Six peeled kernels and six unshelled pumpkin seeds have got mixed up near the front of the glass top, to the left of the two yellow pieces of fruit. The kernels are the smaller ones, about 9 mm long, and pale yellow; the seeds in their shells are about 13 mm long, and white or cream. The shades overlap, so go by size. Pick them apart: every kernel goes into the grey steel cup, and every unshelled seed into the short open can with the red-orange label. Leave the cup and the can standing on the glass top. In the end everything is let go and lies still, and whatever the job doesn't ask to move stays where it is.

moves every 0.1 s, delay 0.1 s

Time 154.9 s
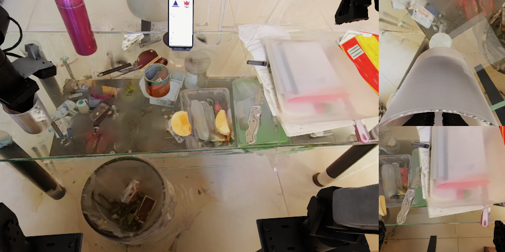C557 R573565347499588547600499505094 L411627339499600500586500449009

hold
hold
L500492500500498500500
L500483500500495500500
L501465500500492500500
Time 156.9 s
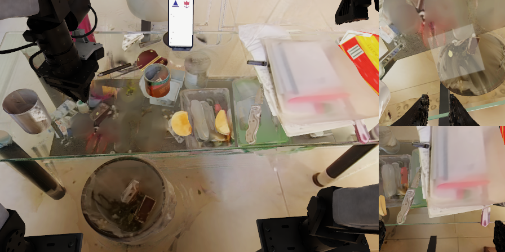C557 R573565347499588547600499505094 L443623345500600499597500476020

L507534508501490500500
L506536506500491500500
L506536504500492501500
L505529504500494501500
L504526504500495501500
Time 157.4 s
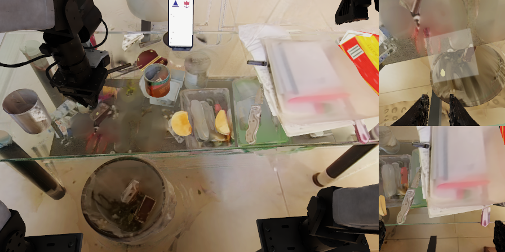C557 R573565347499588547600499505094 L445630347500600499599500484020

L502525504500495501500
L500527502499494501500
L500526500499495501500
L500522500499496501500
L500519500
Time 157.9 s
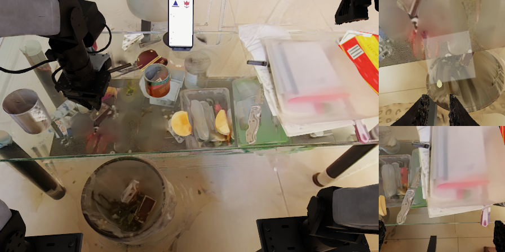C557 R573565347499588547600499505094 L446632347501600500599500488020

L500518500
L499518499
L499521499
L499521498
L500515500
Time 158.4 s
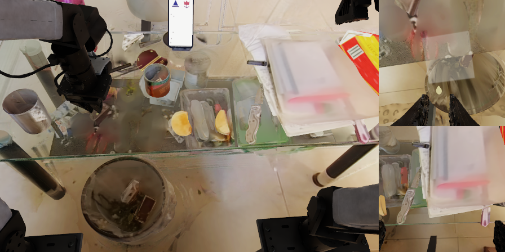C557 R573565347499588547600499505094 L446637347500600499599500490020

L500508502
L500505503
L500505501
L499505500
L499505499
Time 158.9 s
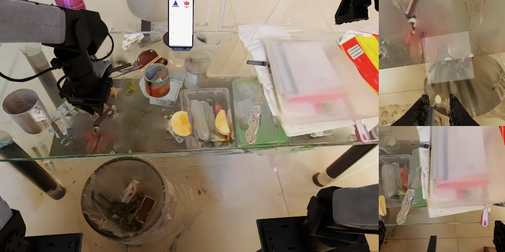C557 R573565347499588547600499505094 L446638348501600500600499490020

L499503499
L499502500
L499502499
L499502499
L499502499
L500502499
L499502499
L499502499
L500502499
L499502499
L500502499
L500502499499500500479
L500502499499500500479
L500502498499500500493
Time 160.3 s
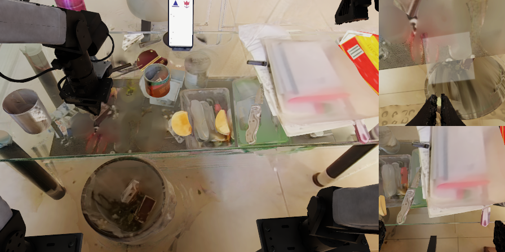C557 R573565347499588547600499505094 L446638348500600500600500490005

L500502498
L500502498
L500502498
L500495498
L500487498
L499469498
L497451498
L490431498
L484419496
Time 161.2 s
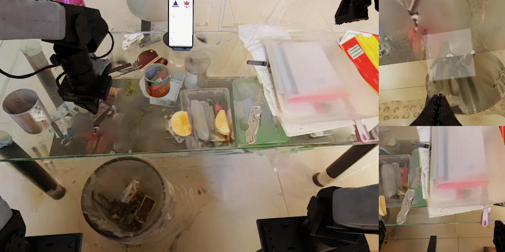C557 R573565347499588547600499505094 L445633348499600498600501490003

L484432492
L469438486
L455445481
L447453480
L448458482503502499497
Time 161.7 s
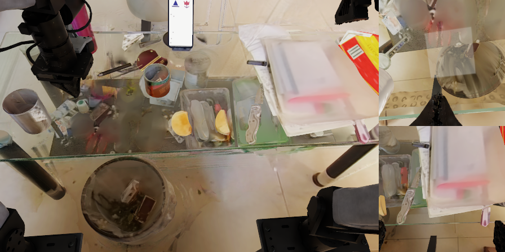C557 R573565347499588547600499505094 L434617346499600496600501493003

L453464482504504499497
L456476482503505499497
L457486481502505499497
L459492480502504499497
L472501486503504499497
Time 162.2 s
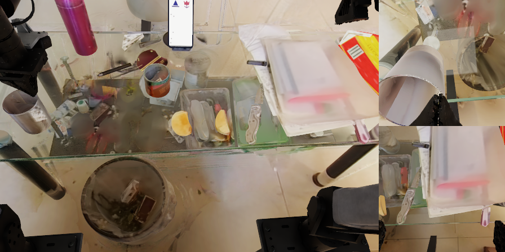C557 R573565347499588547600499505094 L417615341500600495600500493003

L485505495506504500497
L494507502508504500497
L496502507509503501497
L496498509509502501497
L495497510509501501497
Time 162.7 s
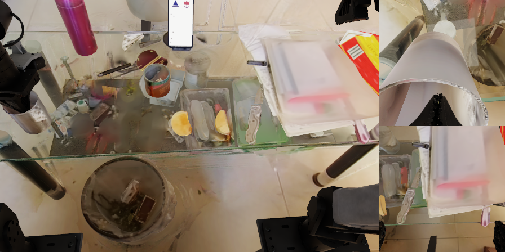C557 R573565347499588547600499505094 L413623337501600492600499491003

L496497508508501501497
L496497507507501501497
L496496507507501501497
L496494506506501500497
L496495505505501500497
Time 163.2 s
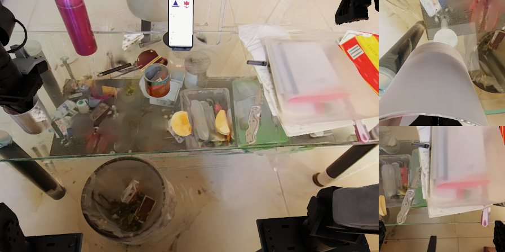C557 R573565347499588547600499505094 L413627338500600495600499490003

L496495505505501500497
L496496504505501500497
L496495504504501500497
L496492504504500500497
L496491505504500500497
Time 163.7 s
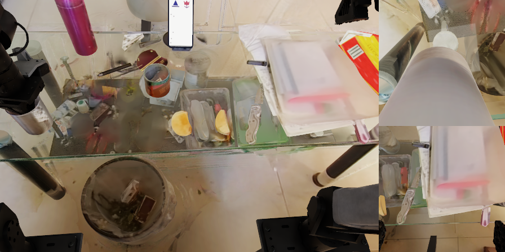C557 R573565347499588547600499505094 L413629338500600496599500490003

L496491505504500500497
L496491505504500500497
L496491505504500500497
L496492505504500500497
L497492505504500501497
L499492504504500501497
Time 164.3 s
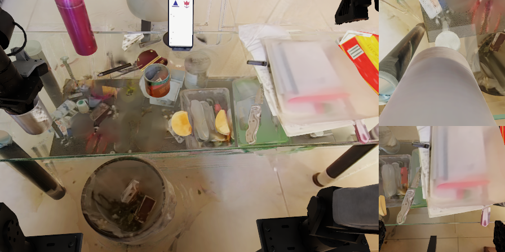C557 R573565347499588547600499505094 L412629338500600496599499490003

L500492504503500500497
L500494503
L500497502
L500498501
hold
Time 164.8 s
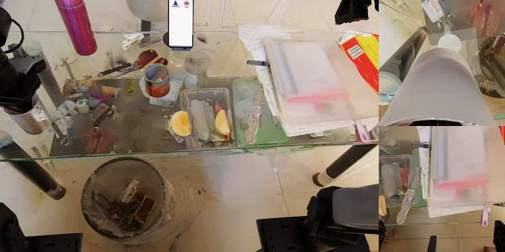C557 R573565347499588547600499505094 L412627339500600499599500490003

hold
hold
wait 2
L501500498499500500514
L501500498499500500507
hold
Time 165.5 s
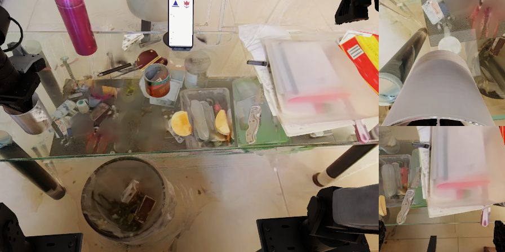C557 R573565347499588547600499505094 L412627339500600500599500490009

hold
hold
hold
hold
L500491498499501500500
L500483499
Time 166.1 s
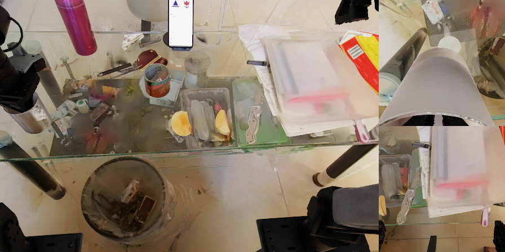C557 R573565347499588547600499505094 L412626339500600499599500490009

L502465499503503501500
L503451497505503501500
L512442493510504502500
L519440491514504502500
L534453485513504501500
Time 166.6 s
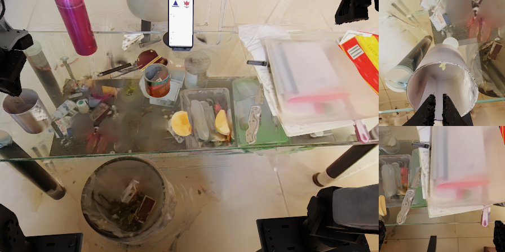C557 R573565347499588547600499505094 L412607340498599513599504488009

L545463484511504499500
L540481487506502498540
L529496490501500497540
L518505493498498498540
L514508495498498498540
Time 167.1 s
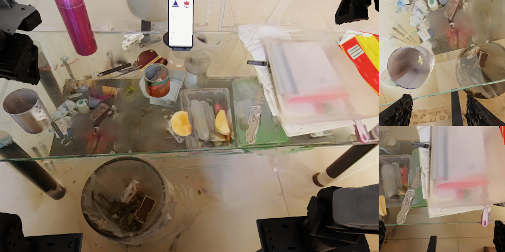C557 R573565347499588547600499505094 L426595335500597525598505482058

L513507496498498498536
L511507496499498499516
L511507496499499499500
L511508496
L511508496499500499500
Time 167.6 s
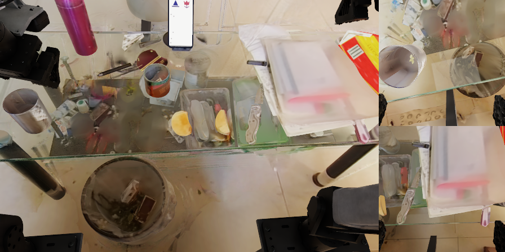C557 R573565347499588547600499505094 L429595335501597525598503482093

L508509496
L506508497
L504508498
L504508499
L503508499
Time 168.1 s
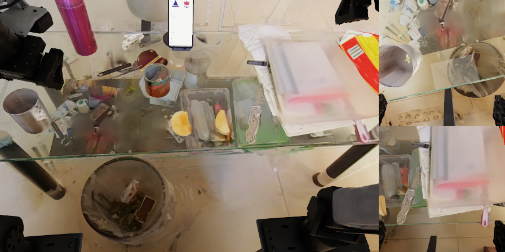C557 R573565347499588547600499505094 L431595334502597525598503482093

L503508499
L503507499
L502504501
L501502502
L500500503
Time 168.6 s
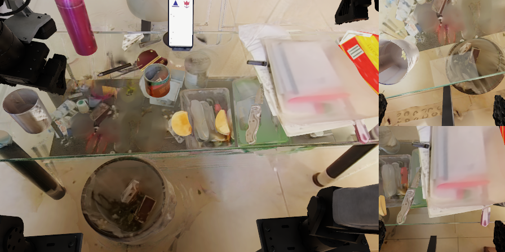C557 R573565347499588547600499505094 L432597332502597522598502482093

L500500503
L500500503
L500500503
L500499503
L500499502
L500499502
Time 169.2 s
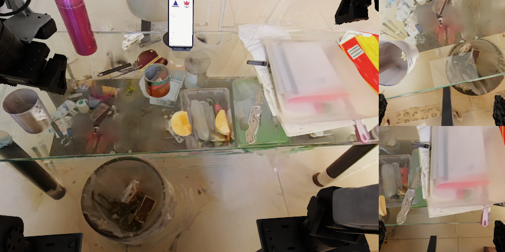C557 R573565347499588547600499505094 L432597333502597523598502482093

hold
hold
hold
hold
hold
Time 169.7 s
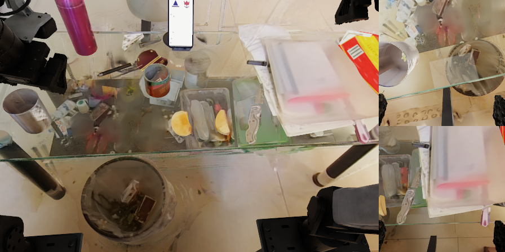C557 R573565347499588547600499505094 L432597333502597523598502482093

hold
hold
hold
hold
hold
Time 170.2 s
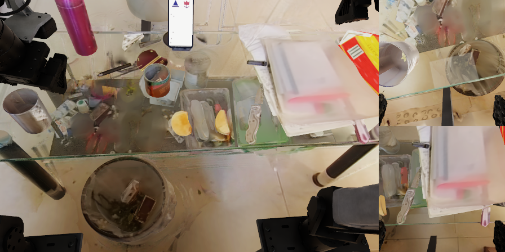C557 R573565347499588547600499505094 L432597333502597523598502482093

hold
hold
hold
hold
hold
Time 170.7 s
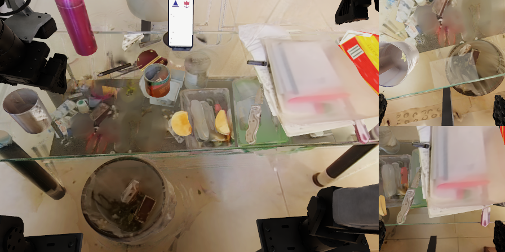C557 R573565347499588547600499505094 L432597333502597523598502482093

done
